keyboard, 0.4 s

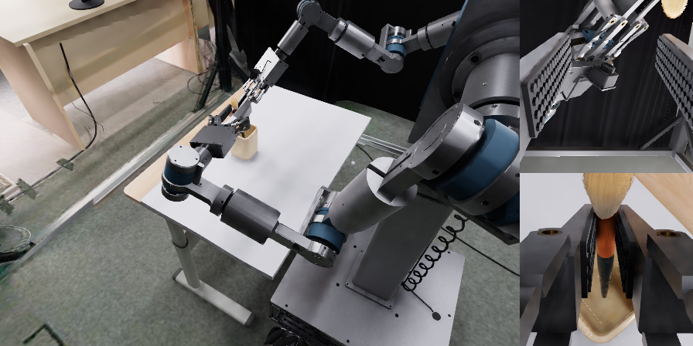R -71 645 867, -60 77 -21, -34 0 94, 11. L -58 563 766, 31 15 94, -94 16 29, 51. Camera 856, 0 73 68, 100 0 0

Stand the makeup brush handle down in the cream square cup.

R> f23 x11
